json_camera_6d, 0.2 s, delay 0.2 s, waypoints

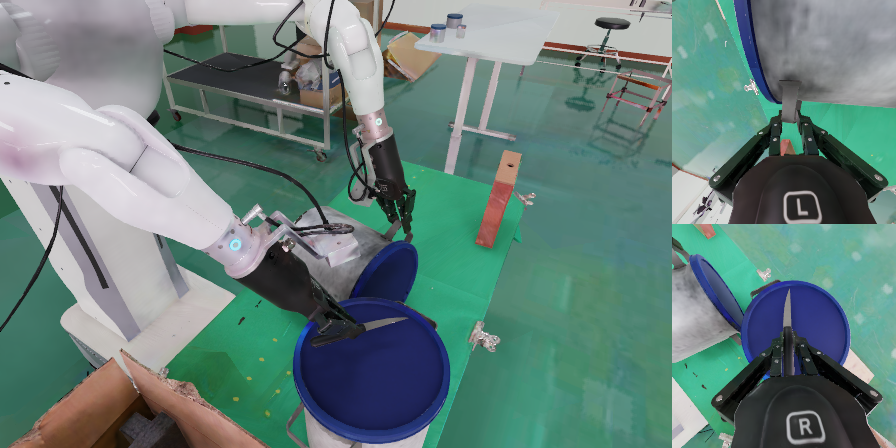R 23 165 643, 57 55 61, 34 52 -79, 17. L 156 6 949, 31 81 51, -68 -19 71, 24. Camera 841, 0 -77 -64
{"right": {"position": [0.023, 0.165, 0.643], "rotation": [0.746, -0.657, -0.114, 0.337, 0.519, -0.786], "gripper": 0.017}, "left": {"position": [0.156, 0.006, 0.949], "rotation": [-0.668, 0.561, -0.489, -0.678, -0.187, 0.711], "gripper": 0.024}}

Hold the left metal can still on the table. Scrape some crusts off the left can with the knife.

{"right": {"position": [0.003, 0.118, 0.669], "rotation": [0.552, -0.817, 0.166, 0.616, 0.266, -0.741], "gripper": 0.000}, "left": {"position": [0.156, 0.006, 0.949], "rotation": [-0.670, 0.561, -0.486, -0.676, -0.189, 0.712], "gripper": 0.000}}
